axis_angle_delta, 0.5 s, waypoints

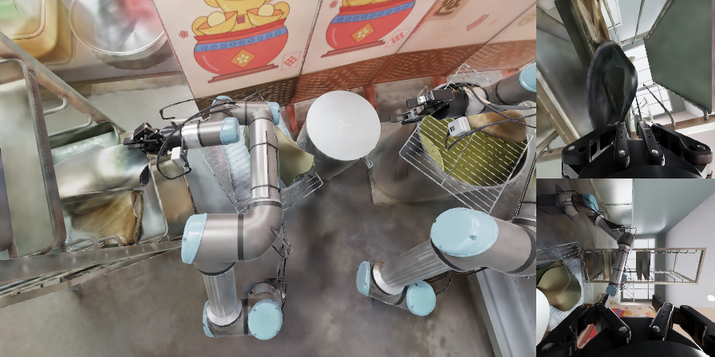R 572 -140 718, -3 100 -7, 0 7 100, 85. L 585 626 612, 1 99 -13, 28 12 95, 20. Camera 293 288 1302, 21 -8 -97, -11 -99 6

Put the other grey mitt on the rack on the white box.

right position: 0.0 0.0 0.0; rotation: 0.95 -0.11 0.29 0.1; gripper: 8.4
left position: 0.0 0.0 5.2; rotation: -0.05 -1.00 -0.04 0.4; gripper: 0.0
